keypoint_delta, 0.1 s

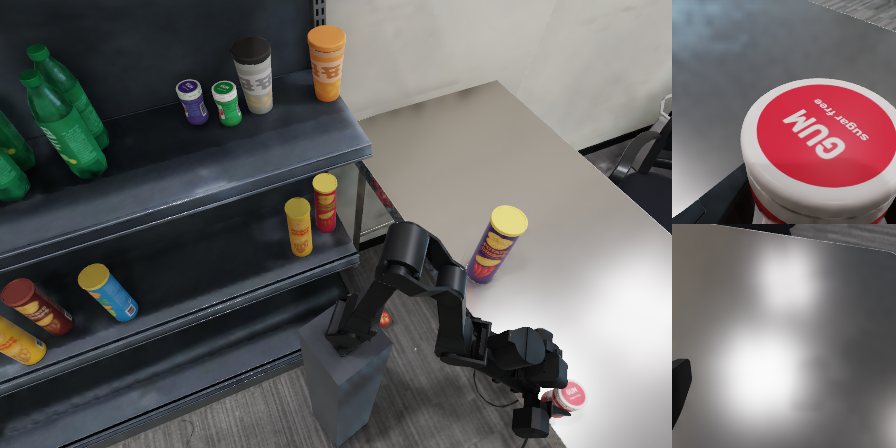R 607 591 132, 59 67 45, 60 0 -80, 86. L 412 809 189, 87 40 -29, -32 -1 -95, 46. Camera 1139, 0 82 57, 100 0 0

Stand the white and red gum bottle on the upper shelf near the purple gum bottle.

R500500500497500504503500496 L475476528511499520499499514
